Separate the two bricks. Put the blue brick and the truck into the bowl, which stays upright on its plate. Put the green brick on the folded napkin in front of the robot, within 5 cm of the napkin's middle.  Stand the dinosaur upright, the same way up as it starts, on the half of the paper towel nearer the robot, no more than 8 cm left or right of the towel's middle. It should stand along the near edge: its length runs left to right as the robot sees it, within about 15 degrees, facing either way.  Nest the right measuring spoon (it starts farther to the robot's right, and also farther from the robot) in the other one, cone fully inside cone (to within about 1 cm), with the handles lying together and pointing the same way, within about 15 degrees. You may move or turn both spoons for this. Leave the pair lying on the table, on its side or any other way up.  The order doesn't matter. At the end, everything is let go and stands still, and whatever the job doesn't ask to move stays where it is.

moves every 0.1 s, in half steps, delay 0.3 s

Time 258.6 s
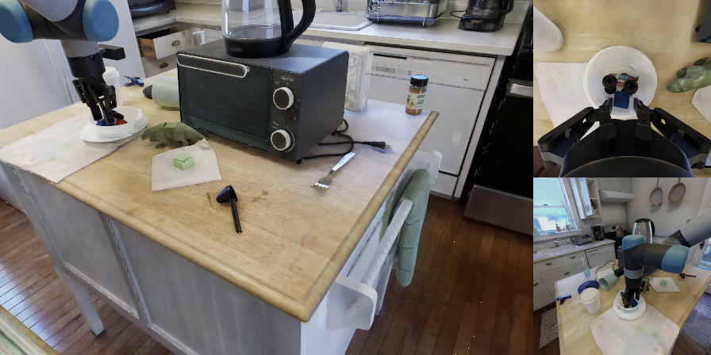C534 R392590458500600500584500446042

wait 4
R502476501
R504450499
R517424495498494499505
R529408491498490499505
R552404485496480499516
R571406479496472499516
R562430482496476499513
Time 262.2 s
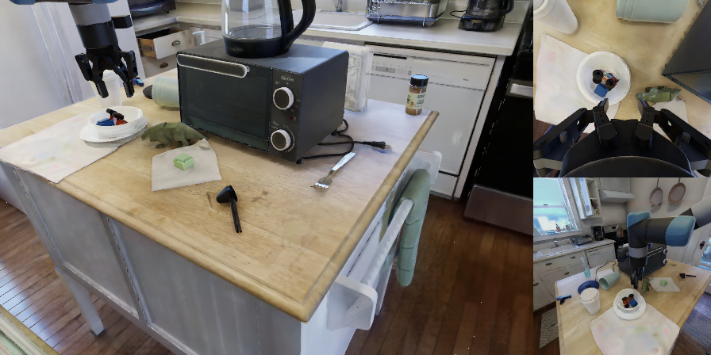C534 R407574455505600499599495488058

R543524488493418491500
R543524486491416490500
R545524487489416490500
R546524485489414490500
R546524485487414489500
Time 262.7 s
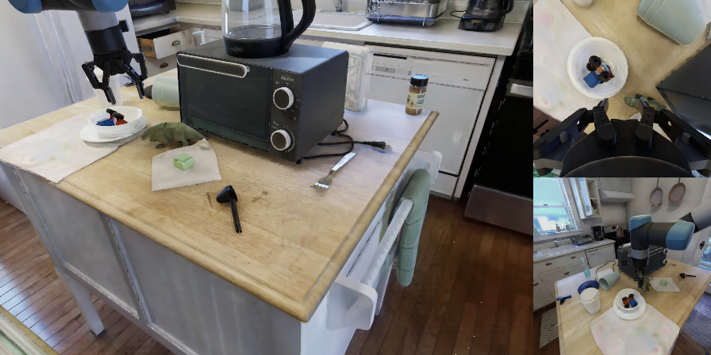C534 R413576454510599500596490527058

R544524484486416491500
R542524483484416490500
R542522483484418490500
R540522483484422490500
R540520483484424490500
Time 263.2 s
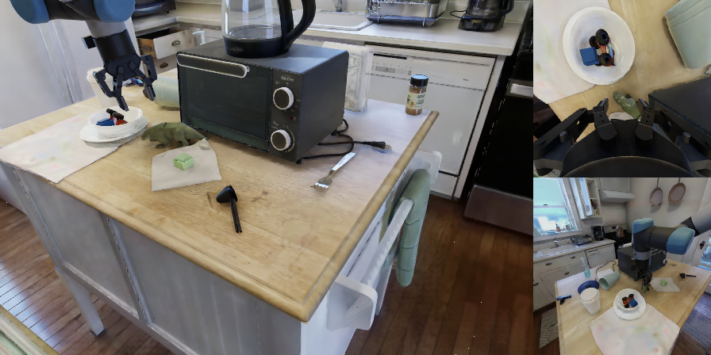C534 R420579452516599500574488566058

R538520484484428492500
R536518483484432492500
R531518484484438492500
R529516485486442493500
R524516486486448493500
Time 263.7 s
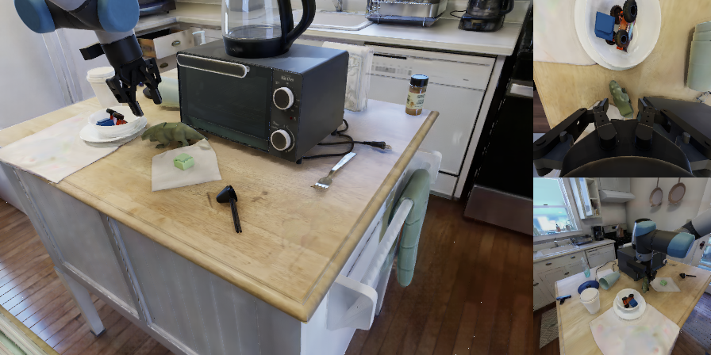C534 R426581450521598500541491591058

R522514487487456495500
R519512490489462496500
R514512490491470497500
R509510493492478497500
R507510494494486498500
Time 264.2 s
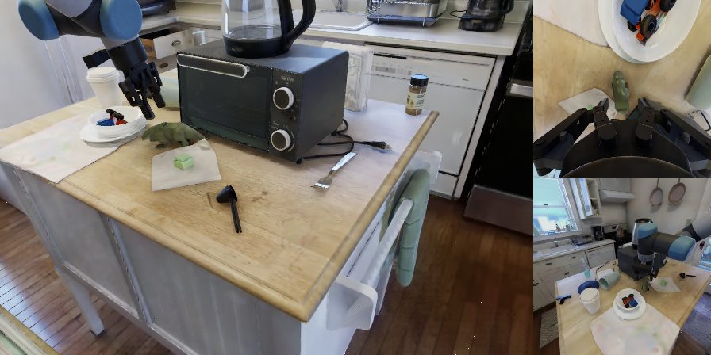C534 R431582449525597500513496599058

R504508495496492499500
R501508496
R499508496
R499508496
R499506497
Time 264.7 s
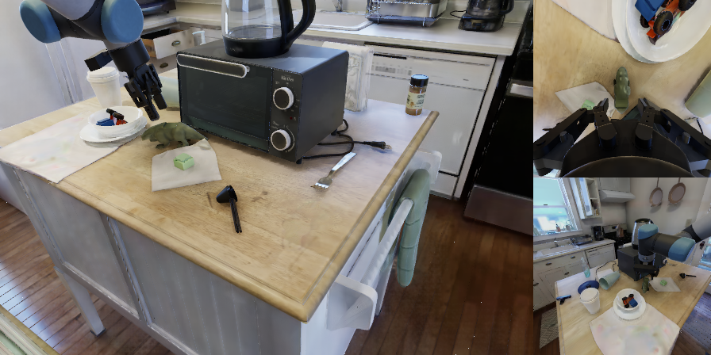C534 R432583448526596500502500600058

R499504497
hold
hold
hold
hold
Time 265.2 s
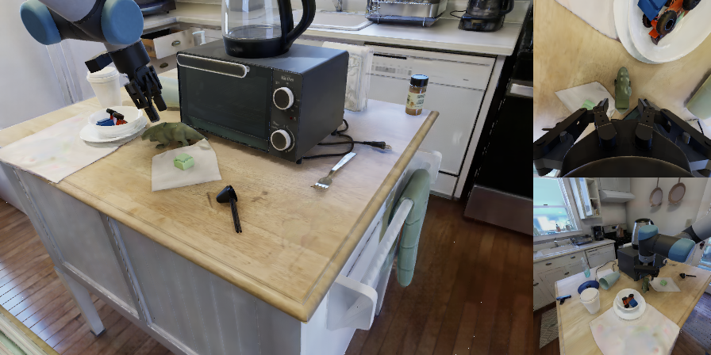C534 R432584448526596499501500600058

hold
R502510501502502501500
R502518501
R504522501
R504526499500502500500
R504528499
R504528499
R504522499
R504520499
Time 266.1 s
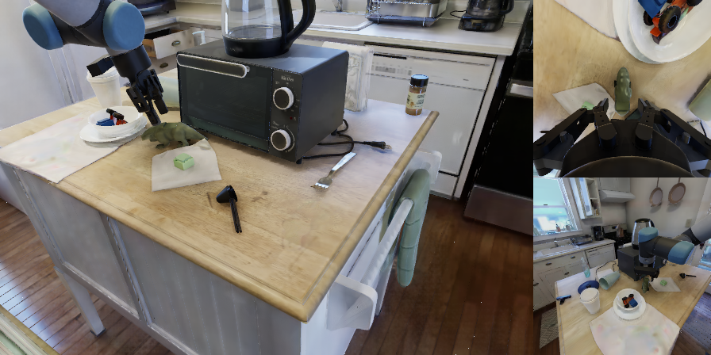C534 R433586447526597500502500600058

R504520499
R504520499
R506520500
R504516499
R504516499
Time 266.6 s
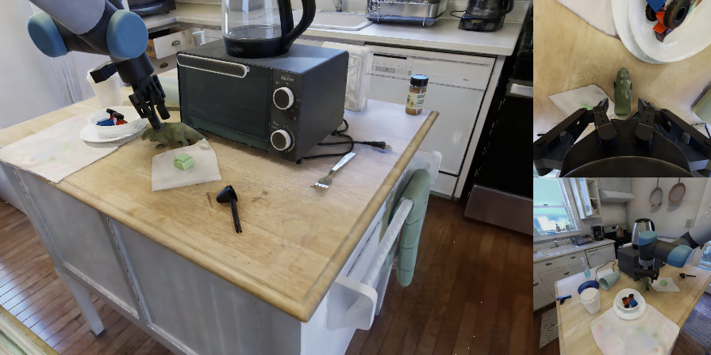C534 R433590447526596499502500600058

R504514499
R504514499
R504514499
R504512501
R502512501
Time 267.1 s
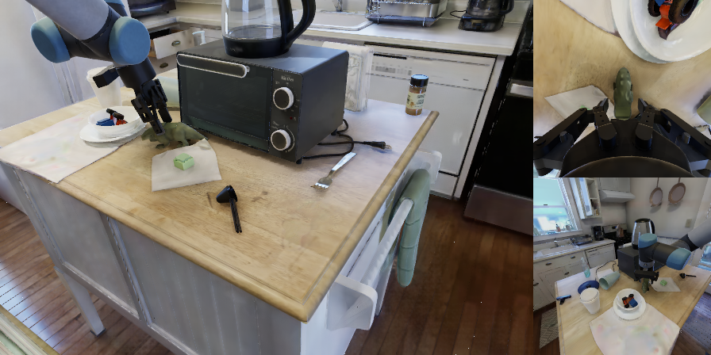C534 R434592447526596499502500600058

R502510501
R502510501
R502508501
R502508501
R502508501
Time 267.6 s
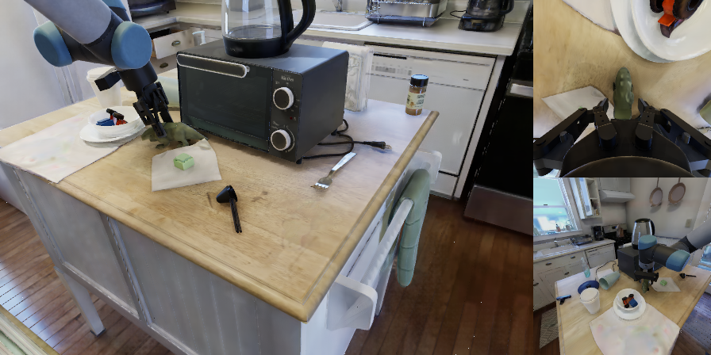C534 R434594447526596499502500600058

R503508499
R503508499
R503508499
R502508501
R502508501
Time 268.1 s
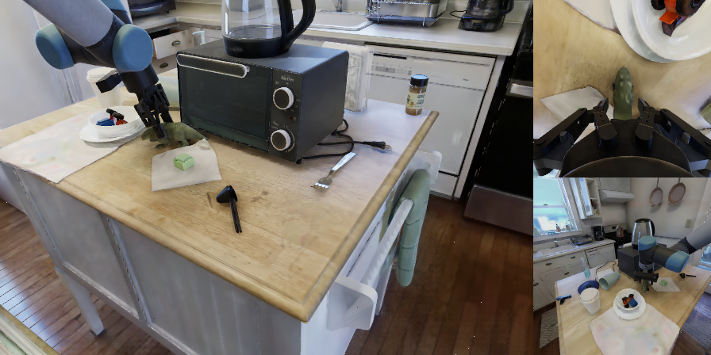C534 R435595447526596499502500600058

R502506501
R500506500
R500504500499502502460
R500502500499502502460
R500502500499500502460
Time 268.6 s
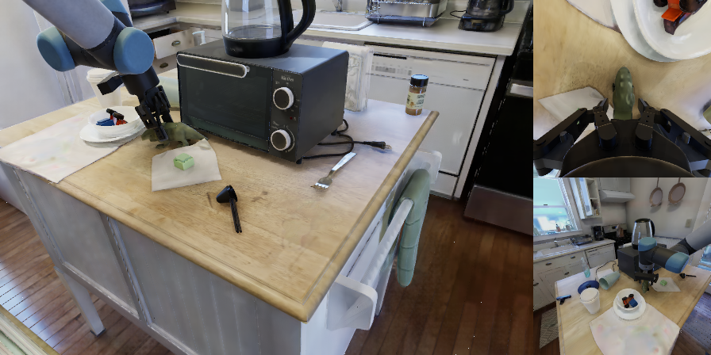C534 R435596447526596499502500600058

hold
R499500502500500500460
R498494499500500500461
R499494502500500500461
R500494500500500500461
